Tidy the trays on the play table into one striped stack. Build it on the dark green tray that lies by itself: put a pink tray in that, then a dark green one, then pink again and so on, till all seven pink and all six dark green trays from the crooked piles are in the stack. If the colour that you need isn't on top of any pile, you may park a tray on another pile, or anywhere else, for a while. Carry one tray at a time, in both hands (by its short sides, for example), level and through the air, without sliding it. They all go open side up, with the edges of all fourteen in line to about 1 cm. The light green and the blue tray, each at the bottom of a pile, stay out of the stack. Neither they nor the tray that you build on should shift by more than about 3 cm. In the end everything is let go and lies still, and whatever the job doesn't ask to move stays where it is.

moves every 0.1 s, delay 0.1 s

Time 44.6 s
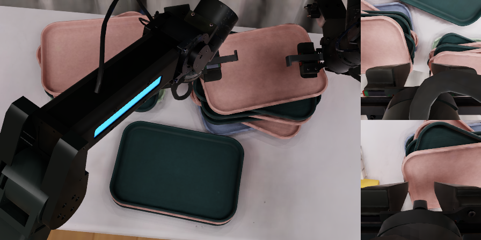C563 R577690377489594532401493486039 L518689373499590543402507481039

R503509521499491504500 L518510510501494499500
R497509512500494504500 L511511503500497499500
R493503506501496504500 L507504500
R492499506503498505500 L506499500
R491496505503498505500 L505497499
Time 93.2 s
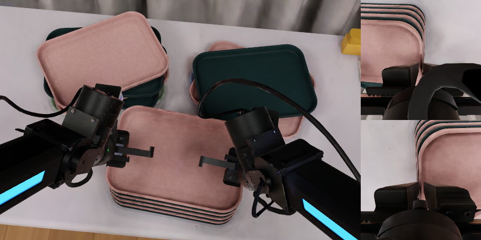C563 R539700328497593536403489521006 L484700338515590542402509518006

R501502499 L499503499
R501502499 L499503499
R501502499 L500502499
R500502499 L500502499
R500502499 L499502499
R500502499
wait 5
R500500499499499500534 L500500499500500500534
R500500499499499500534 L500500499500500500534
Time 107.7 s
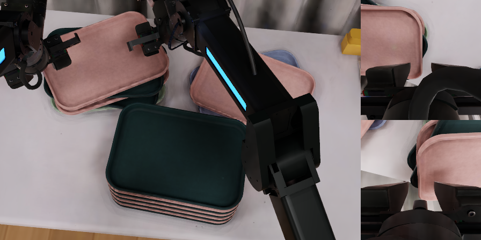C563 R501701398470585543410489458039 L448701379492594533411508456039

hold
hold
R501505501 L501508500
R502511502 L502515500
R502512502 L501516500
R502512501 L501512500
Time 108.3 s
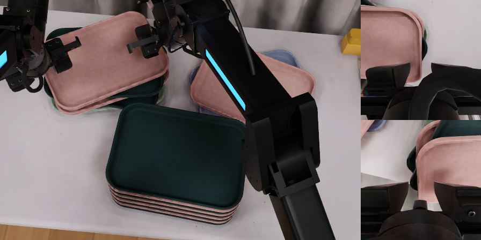C563 R501703398470585543410489458039 L448704379492594533411508455039

R502509501 L502505501
R501506501 L502502500
R501503501
R502503501
R502503501
R502503501
R501503500
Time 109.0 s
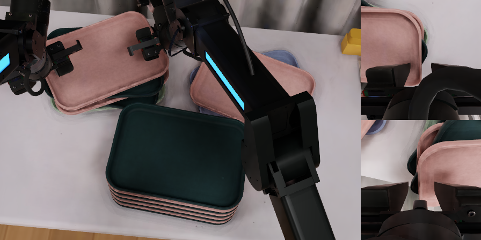C563 R501706398470585543410489458039 L448706379492594533411508456039

hold
hold
hold
R500500500500500500460 L500500500501500499460
R500500500500500500460 L500500500501500499460
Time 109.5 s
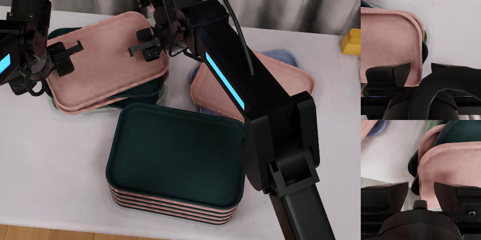C563 R501706398470585543410489458032 L448707379492594533411508456032

R500500500500500500475 L500499501500500499474
R500500500500500500494 L499499499499500500494
R500499500500500500494 L499499499500500500494
R500499500501500500494 L500500499500500500494
R500494500 L500495499
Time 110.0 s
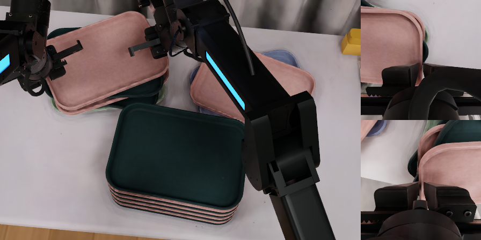C563 R501706398469585543410489458006 L448706379492594534411509455006

R500489500 L500489499
R502475497500501500494 L501475498500501500494
R505461496501502499494 L503462498
R515455480501506499494 L510456491501506500494
R523458465501510499494 L517459483501510500494
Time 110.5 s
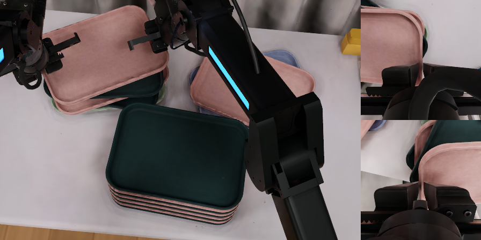C563 R502698396469585542409487460006 L449697377493594533410508457006

R530469452501513499494 L523471476501513500494
R532479447502515499494 L525480475502515501494
R533488444502516499494 L528488474501516501494
R532489444502516499494 L528490475502516501494
R532490444503516499494 L529491475503516501494
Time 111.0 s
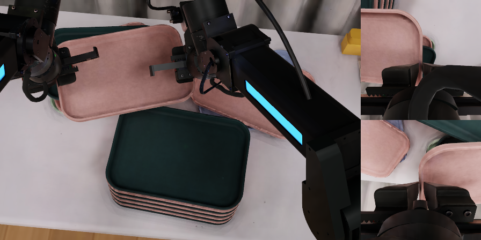C563 R518687368481586547402488482006 L462687362502595532403509479006

R532491443503517499494 L531492475503516501494
R531493443503517499494 L532494475503516501494
R531495443502517499494 L532496474502516501494
R530498445502516499494 L532499475502515500494
R528500446502516499494 L532501476502515500494
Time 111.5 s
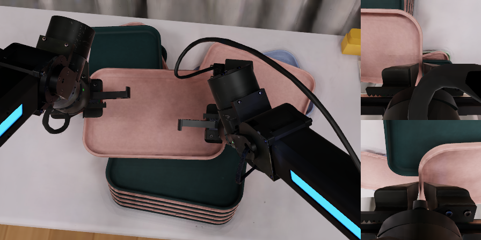C563 R532685339494585552401489507006 L476686348510594532400509504006

R522507457502513499494 L527507481502512500494
R518511467502510499494 L521512485502510500494
R511511482502506499494 L513512493502506500494
R507509493502504499494 L507509500503503500494
R504503500503502499494 L503504503503502500494
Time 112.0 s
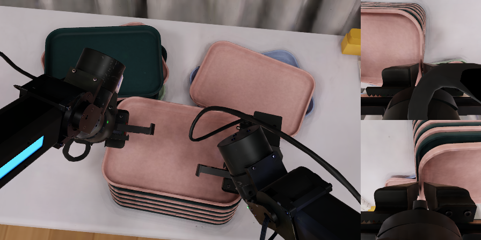C563 R538690325501586552403489519006 L484691340514594530402509516006

R504500501 L503501503
R503497501 L502498503
R503497501 L502498503
R503497501 L502499503
R503497501 L502499502
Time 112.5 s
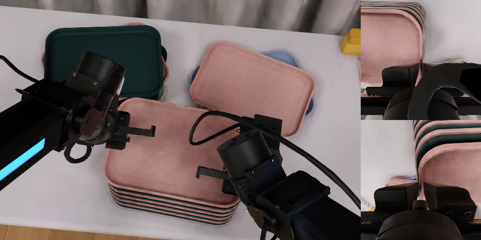C563 R538692325501585553403489520006 L484692341514594531402509517006

R503498500 L501499502
R502499500
hold
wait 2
R500504500 L498505499
R499508500499499499494 L497509498499499500494
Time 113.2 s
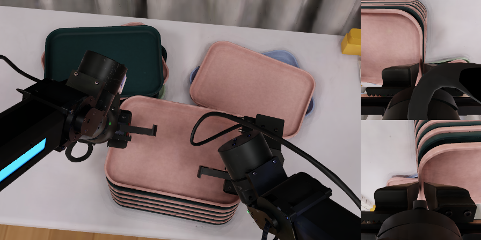C563 R539691325502584554403489521006 L485692341515593532402509518006

R499509500 L497510498
R500507500 L498508499
R501504500 L499505499
R501502500 L499503499
L499502499
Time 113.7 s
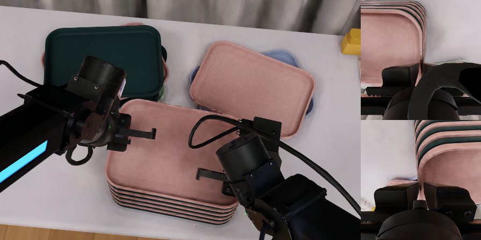C563 R538694325502585553403490520006 L485694341515594532402509518006

L499502499
L499502499
L499502499
L499502499
L499502499
L499501499
L499501499
L499501499
L499501499
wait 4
R500501499500500500534 L499500499500499500534
R500500499500500500534 L499500499500499500534
R499493500500501501526 L500493500500500500526
R497486501500500502507 L506485500500502497507
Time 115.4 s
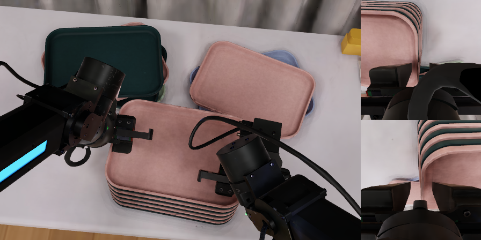C563 R539694324504585552402492520039 L482695340511594531401507516038

R492475510 L502474506501501497500
R488469518500498502500 L496466513502499497500
R479476536499496502500 L483471527502497498500
R472488549498494502500 L474481535501496498500
R466499558497493503500 L468494541501495499500
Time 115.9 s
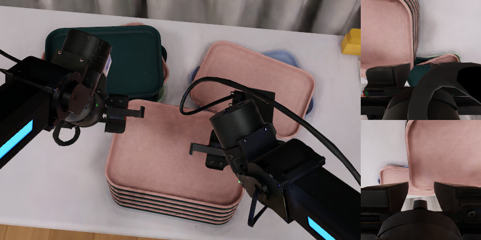C563 R533684337501586551402492516039 L476685349510594532401507511039

R464502561498492503500 L468500542501495499500
R464507562498492502500 L469504544502495498500
R464510561497492502500 L469506544502496498500
R464516560497492502500 L470510544502496498500
R464520559497493502500 L470514544502496498500
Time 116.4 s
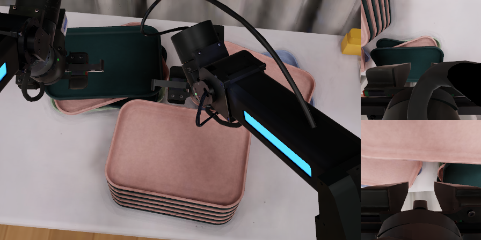C563 R517689368494588547400491505039 L458690369506595532400507500039

R466524553497493502500 L473518541502496498500
R469526548497493502500 L476521538502496498500
R477527536497495502500 L484520531503497498500
R482527527497496501500 L489519525503498498500
R488521515498498501500 L496512518503500498500
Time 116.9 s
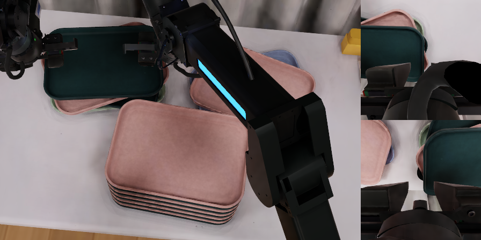C563 R504701389490590543401491496039 L446703384503595531401507491039

R492515507 L500508513503501498500
R495507503 L503501509504501498500
R495502503 L504497508504501498500
R495501502 L504494507503501498500
R496501502 L504493507503501498500
